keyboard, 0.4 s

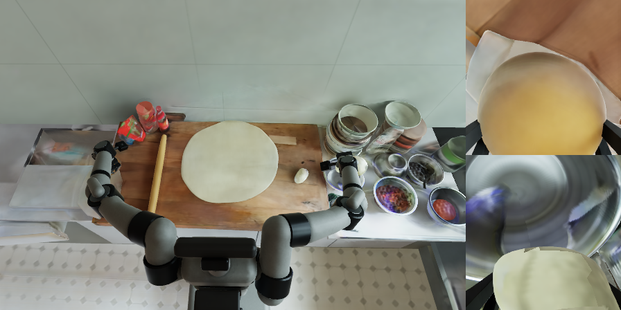R 519 1161 607, 36 91 22, -6 -21 98, 63. L -589 1129 604, -16 99 2, 72 13 -68, 74. Camera 1236, -1 86 51, 100 1 0

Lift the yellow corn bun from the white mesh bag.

R> a39 r4 s17 j1 x2 L> d32 r13 s7 e3 l4 x3
